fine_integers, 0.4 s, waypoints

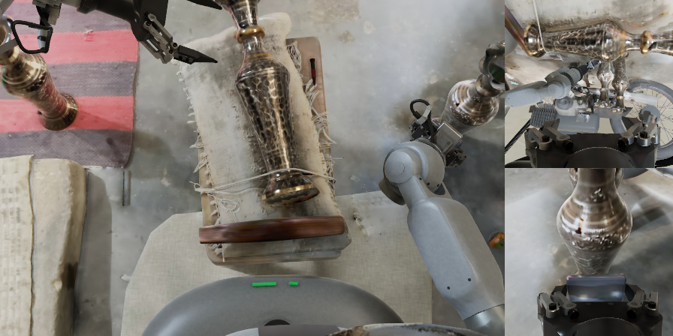R 521 -341 145, 49 -44 -75, -67 -74 0, 80. L 522 114 549, -8 -88 -47, 99 -1 -14, 92. Camera 114 48 1273, 28 1 -96, 3 -100 0
52094,-34117,14539,25470,-9760,9513,8043,52188,11364,54856,15381,16469,-10698,9246

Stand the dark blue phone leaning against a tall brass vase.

52679,-34562,13978,25473,-9757,9526,6388,52181,11357,54833,15366,16463,-10710,9356
